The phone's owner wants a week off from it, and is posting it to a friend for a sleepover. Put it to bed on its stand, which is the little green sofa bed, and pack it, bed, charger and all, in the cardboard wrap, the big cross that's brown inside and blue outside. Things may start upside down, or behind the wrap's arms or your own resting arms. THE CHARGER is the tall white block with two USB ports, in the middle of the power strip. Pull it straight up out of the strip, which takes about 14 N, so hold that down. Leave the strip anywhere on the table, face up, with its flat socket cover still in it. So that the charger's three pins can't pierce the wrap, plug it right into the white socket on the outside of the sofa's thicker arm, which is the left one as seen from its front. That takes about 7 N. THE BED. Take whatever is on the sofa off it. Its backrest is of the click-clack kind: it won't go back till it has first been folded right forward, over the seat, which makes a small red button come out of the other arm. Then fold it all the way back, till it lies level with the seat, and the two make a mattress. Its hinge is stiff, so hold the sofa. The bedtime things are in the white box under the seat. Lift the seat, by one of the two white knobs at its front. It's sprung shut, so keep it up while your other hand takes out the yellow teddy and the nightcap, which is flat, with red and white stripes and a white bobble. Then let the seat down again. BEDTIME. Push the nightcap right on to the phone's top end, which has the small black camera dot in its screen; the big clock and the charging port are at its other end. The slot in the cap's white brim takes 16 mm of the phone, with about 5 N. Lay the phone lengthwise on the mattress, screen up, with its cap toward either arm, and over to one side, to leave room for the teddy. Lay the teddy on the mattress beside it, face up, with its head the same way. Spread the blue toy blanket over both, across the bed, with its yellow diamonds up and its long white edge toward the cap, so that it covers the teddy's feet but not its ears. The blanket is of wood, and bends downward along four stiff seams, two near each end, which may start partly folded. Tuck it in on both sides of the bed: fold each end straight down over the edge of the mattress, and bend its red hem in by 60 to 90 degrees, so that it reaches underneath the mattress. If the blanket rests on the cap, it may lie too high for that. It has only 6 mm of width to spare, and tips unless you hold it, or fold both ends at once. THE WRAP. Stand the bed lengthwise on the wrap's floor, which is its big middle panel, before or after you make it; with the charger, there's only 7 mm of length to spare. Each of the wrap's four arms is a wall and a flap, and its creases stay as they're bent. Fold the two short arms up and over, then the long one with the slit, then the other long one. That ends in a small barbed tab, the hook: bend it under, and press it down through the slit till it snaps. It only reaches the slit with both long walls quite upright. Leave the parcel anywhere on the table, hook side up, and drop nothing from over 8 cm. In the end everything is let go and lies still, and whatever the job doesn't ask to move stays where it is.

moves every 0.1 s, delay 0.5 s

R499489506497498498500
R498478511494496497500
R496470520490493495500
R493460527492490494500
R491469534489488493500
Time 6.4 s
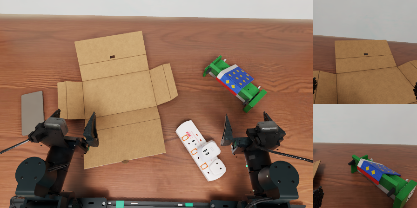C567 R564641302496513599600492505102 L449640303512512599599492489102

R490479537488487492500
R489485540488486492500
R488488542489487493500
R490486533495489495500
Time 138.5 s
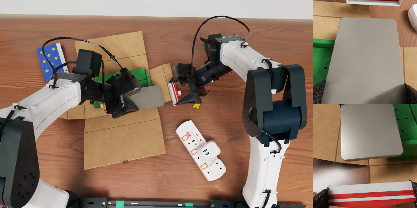C567 R518666331425562479477504597083 L486664324567572518525501403078

R499493500 L504492499501502497490
R494493502 L506489499502502496490
R490493505502500502490 L508486499502503495490
R488493505502500503490 L508485499502503494490
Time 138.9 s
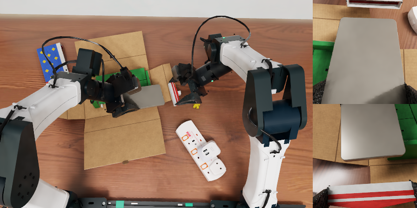C567 R518666331425562479477504597083 L486664324568571518525501403078

R489493503 L507485499502503494490
R491494499500500502490 L506487499502503495490
R493494498 L505488500502502496490
R496495498 L503491500502501497490
R498495499 L501494500501501498490
R498495500 L500496500501500499490
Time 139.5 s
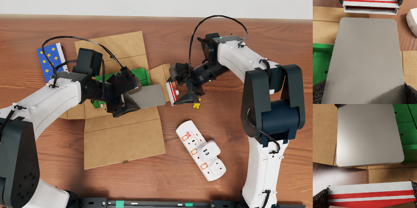C567 R515666331424562480476502597083 L487663324569570518524501403078

R498495500 L500496500
R498495500 L501496500
R498495499 L501496499
R498495500 L500496499
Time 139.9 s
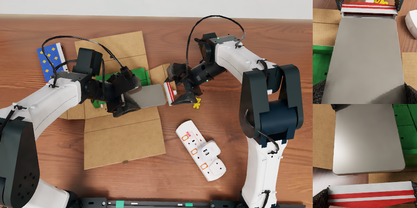C567 R514666331424562479476503597083 L487663324569570518524501403078

R499495499 L500496499
R499495499 L500496499
R499495499 L500496499
R499495499 L500496499
R499495499 L500496499
R499495499 L500496499
R499495499 L500496499
R499496499 L501496499
R499498499 L501496499
L501496499
L501496499
L500497499
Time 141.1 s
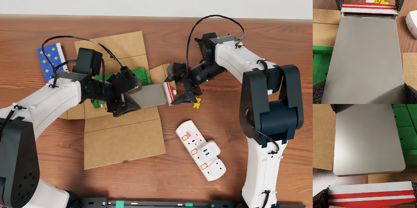C567 R514665331424562480476503597083 L487663324569570518524501403078

L500497499
hold
hold
hold
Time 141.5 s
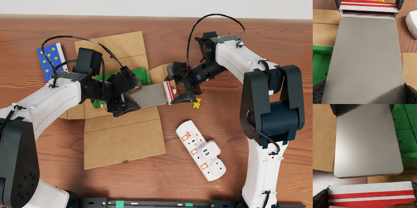C567 R513664331423561480476502597083 L487663324569570518524501403078

hold
hold
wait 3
R499498501501500498490
R498495502502499496490
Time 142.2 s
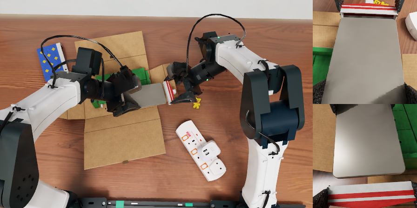C567 R513664331423561480476502597083 L487662324570569519524502403078

R497495501502499497490
R497495502503500497490
R497497502503500498490
R497499499501500498490
R497502498
R497503499499500499490
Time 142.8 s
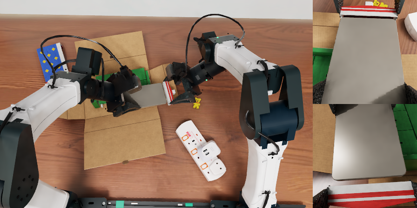C567 R512664330424562479476503597083 L487662324570569518524502403078

R498502500
R500502500
R500502500
R500502500
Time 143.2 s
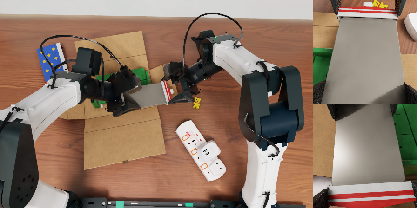C567 R511663330424562480475502597083 L487662324570569518524501403078

R500502500
R500502500
R500502500
R500502500
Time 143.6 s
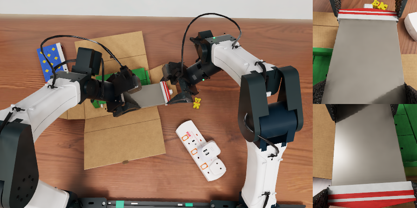C567 R510663330424562479476502597083 L487662324570569518524501403078

R500502500
R500502500
R500502500
hold
R501502500
R501502500
hold
R501502500
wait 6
R496499498499500501490 L503498499500501499490
R491496497499499503490 L506496498500502497490
R488495496499499504490 L506495498500502497490
R486493495499498504490 L507493498501502496490
R485492494499498505490 L509492498501503495490
R485490494499498506490 L511491497501504495490
R485489494499498507490 L512490497501504494490
R483488493499498507490 L514490497501505494490
R481487492499497508490 L515489496501505493490
R480485491499497508490 L516488496501506493490
R481486491499497507490 L515489496501505493490
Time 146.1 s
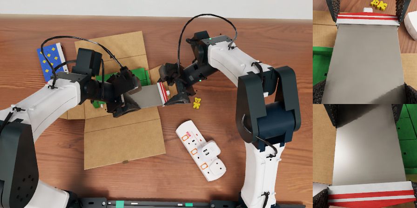C567 R508663329424562478474503597083 L487662324570569518524501403078

R482487491499497507490 L514490497501505494490
R482487491499497507490 L515490497501505494490
R483486491499497507490 L515490497501505494490
R486488493499498506490 L512491497501504494490
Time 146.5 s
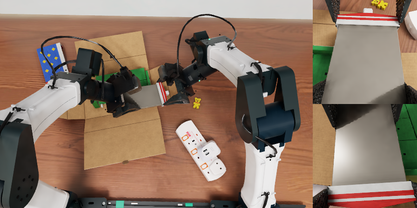C567 R507664330424562479475503597083 L487663324569570518524501403078

R489489495500498506490 L510492497500504495490
R492490497500499505490 L509493497500503495490
R493490497500499505490 L507493498500503495490
R495492498500500504490 L505494498500502496490
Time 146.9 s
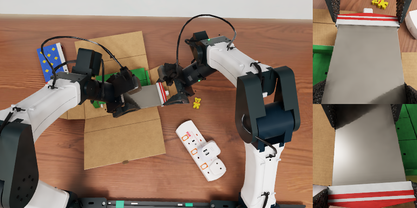C567 R507664330424562479475503597083 L487663324569570518524501403078

R497494499500500503490 L503496498500501497490
R497494499 L503496498500501497490
R497494500501500502490 L503495500
R497495500501500501490 L504495501501501498490
R498495500 L504495501
R498494500 L504495501
R498495500 L504495501
R498495500 L504495501
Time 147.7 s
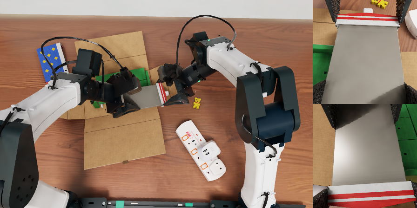C567 R507664329424562479475503597083 L487663324569570518524501403078

R498494500 L504495501
R498495500 L504495501
R498495500 L503495501
R498495500 L503495501
R498495500 L503495501
R497495500 L503495501
R498495500 L503495501
R498495499 L503495501
R498495499 L503495501
R498495499 L503495501
R497495500 L503496501
R497495500 L503496501
R497496500 L503496501
R497496500 L503496501
R497496500 L503496501
R497496500 L503496501
R497496500 L502496501
R497496500 L502496501
R497496500 L502496501
R497496500 L502497501
R498497500 L502497501
R502498503501501500490 L496503501499499501490
R507500506501502499490 L489508501498497503490
R507501505 L489510499498497504490
R507502505501502498490 L488512497498497504490
R505502503500501499517 L492507499499498503490
R502502501500501500517 L496503501499499502490
R502502501500501500513 L496503501
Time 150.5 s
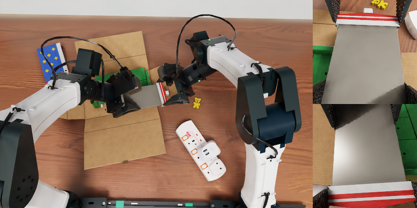C567 R507664329425563479476503597083 L487663324569570519524502403078

R503502499 L491507504500497505490
R511497504500501498500 L489511503499496507490
R519493510502501498500 L488512503499496508490
R524493512502500498500 L487513503499495508490
R527494516503500498500 L487513503499495508490
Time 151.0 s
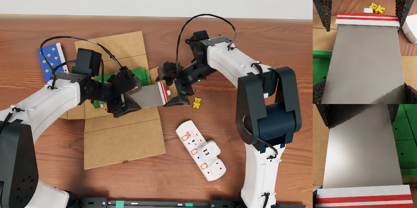C567 R507664330424563480476501597099 L488661324573566517523501403078

R529497515504500498500 L486512501494491506490
R529499513504500498500 L484511499489486503490
R529501508506501500500 L485509499484481500490
R528500506509503502500 L487508499481479499490
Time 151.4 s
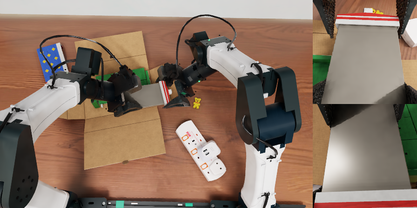C567 R509662329425562479475504597099 L489660324574565517522500402078

R527500503510504503500 L486511499478478498490
R524497500509504504500 L486513499476477497490
R521496500510504505500 L486513500476477497490
R519499500509504505500 L485513499475477497490
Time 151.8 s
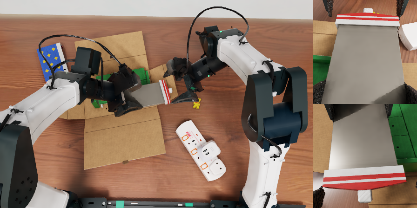C567 R515659332424562481476501597099 L489658324575563518527495404078

R517499499508505505500 L485515499475477497490
R516499499508505506500 L485516499474477497490
R515499499507505506500 L486517499473477497490
R514499499506505506500 L486517499473478496490
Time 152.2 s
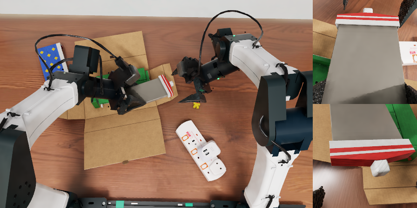C567 R521659332421561491481489597099 L491654324579559518539475411078

R512499499506505506500 L486517500473478496490
R511499498506505506500 L486517500473479496490
R510499498505505507500 L486518500472479497490
R509500498504505507500 L486519500472479497490
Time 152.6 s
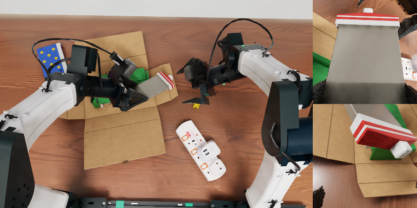C567 R524659332418557502485475596099 L492651324582554519548454425078

R508500498504505507500 L487520501471480497490
R507500498504505507500 L487522501470480496490
R507500498503505507500 L487524502470481496490
R506501497502504507500 L487528501468481497490
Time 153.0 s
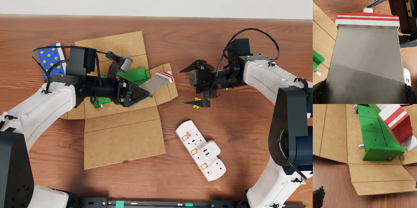C567 R525658332414550511490462592099 L493649324585549518550434444078

R503502497502504507500 L487530501467481497490
R501502496502503508500 L488532502467481497490
R498506495500502508500 L488534503466482497490
R496510494498502507500 L488534503465482497490
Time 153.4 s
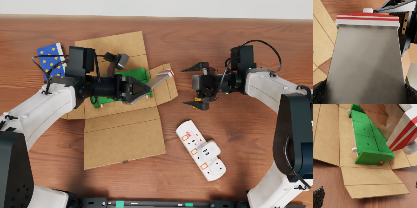C567 R525658332411542519495450587099 L494646325588543518547418466078

R495512495497502507500 L488536503464483497490
R492515494496501507500 L488535503465483497490
R491517495495501507500 L488537503465484498490
R491521495493501506500 L488537503464484498490
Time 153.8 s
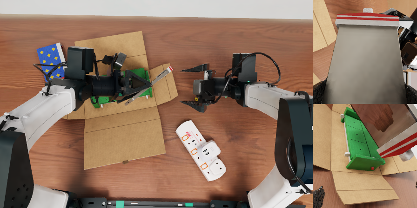C567 R524657332408532524500439579099 L495644325591538516540409490078

R491522498492502505500 L489539504464484498490
R492521500492503504500 L489539504465485498490
R497521502491504502500 L488539503470486501490
R499520502491505502500 L489537504472487501490
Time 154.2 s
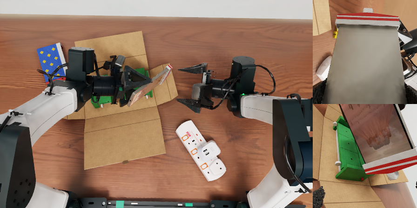C567 R520654332406520526504428570099 L496644325594533514530406516078

R499517504494505502500 L490535506474487501490
R499518504493505501500 L490535506475488501490
R500518504493505501500 L491533506475488501490
R501514504495504501500 L492531507477488501490
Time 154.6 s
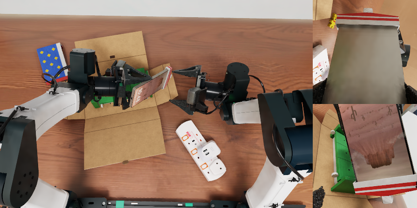C567 R516655330404513524507426567099 L497646326595528511522411540078

R503516505493505500500 L492531506480489503490
R504518506492505499500 L491534505483490505490
R505518506493505499500 L490536505486490506490
R505518507493505499500 L490536506488490507490
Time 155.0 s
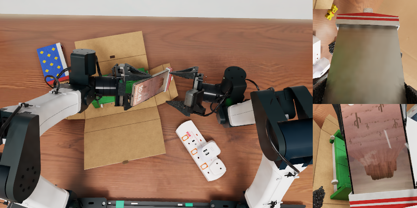C567 R513654329403509523508424564099 L498645326597524510515416553078

R505518507493505499500 L490536506490490507490
R505518507493505499500 L490536506491491508490
R505517507494505499500 L490536506491491508490
R505517507494505499500 L490536506491491508490
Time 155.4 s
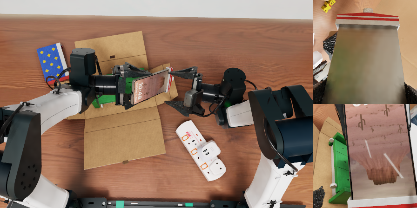C567 R513653329403508523509424564099 L498644327597521509512420559078

R505517507494505499500 L490534507493491508490
R505518507494505499500 L490534507493491508490
R505518507494505499500 L490534507493491508490
R505518507494505499500 L490534507493491507490
